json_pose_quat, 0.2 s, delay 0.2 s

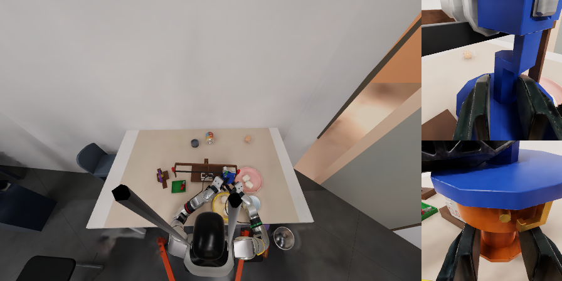R 363 -92 120, 75 66 -6, 66 -75 -7, 32. L 367 -90 190, 74 -67 -1, -67 -74 -5, 20. Camera -71 -6 1077, 63 2 -78, 3 -100 0
{"right": {"position": [0.363, -0.092, 0.120], "rotation": [0.264, -0.690, -0.233, -0.632], "gripper": 0.032}, "left": {"position": [0.367, -0.090, 0.190], "rotation": [0.235, 0.657, -0.270, 0.663], "gripper": 0.020}}

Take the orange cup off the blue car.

{"right": {"position": [0.365, -0.092, 0.109], "rotation": [0.247, -0.691, -0.229, -0.639], "gripper": 0.001}, "left": {"position": [0.368, -0.089, 0.182], "rotation": [0.230, 0.669, -0.269, 0.654], "gripper": 0.000}}
